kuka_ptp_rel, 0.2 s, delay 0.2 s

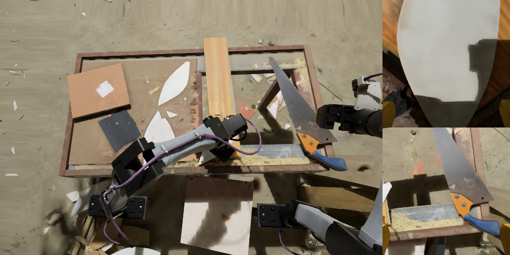R joints -13 78 98 -84 -6 -10, 276 -356 305, 46 0 -89, -2 -100 -1, 93. L joints -56 120 91 -55 -2 -17, 240 -36 41, 10 -6 -99, -62 -78 -1, 91. Camera 32 38 898, 30 2 -95, 6 -100 0

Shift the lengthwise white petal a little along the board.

L: PTP_REL {A1 0.09, A2 0.28, A3 -0.71, A4 0.97, A5 0.01, A6 0.09}
L: GRIP(90.6)
